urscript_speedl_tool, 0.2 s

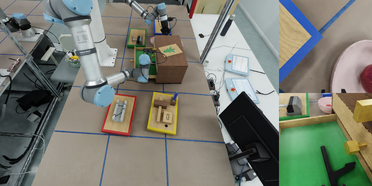R 86 900 952, 15 74 65, 97 0 -23, 30. L 319 944 1428, 30 89 -34, 60 -46 -65, 30. Camera 1006, 1 82 57, 100 -1 0

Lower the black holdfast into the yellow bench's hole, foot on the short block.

speedl(in_tool([-0.001, -0.001, 0.019, 0.00, 0.00, 0.00]), a=5) # right
rq_move(168) # right
speedl(in_tool([0.000, 0.000, 0.000, 0.00, 0.00, 0.00]), a=5) # left
rq_move(168) # left
